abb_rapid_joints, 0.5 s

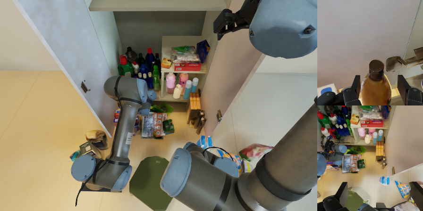R joints 61 -115 50 -49 -76 -28, 251 -237 1168, 47 2 -88, 3 -100 -1, 88. L joints -101 -159 -94 -6 149 -78, 645 297 288, 26 82 -50, 96 -29 1, 55. Camera -169 -44 1474, 53 3 -85, 3 -100 -2
T_ROB_R: MoveAbsJ [61.1,-115.3,50.2,-49.2,-75.6,-28.5], vmax, fine, tool0;
T_ROB_R: g_MoveTo 87.6;
T_ROB_L: MoveAbsJ [-100.6,-158.7,-94.2,-5.6,149.4,-78.2], vmax, fine, tool0;
T_ROB_L: g_MoveTo 55.1;

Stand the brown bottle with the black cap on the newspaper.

T_ROB_L: MoveAbsJ [-97.0,-162.3,-92.2,1.6,148.5,-71.3], vmax, fine, tool0;
T_ROB_L: g_MoveTo 51.1;
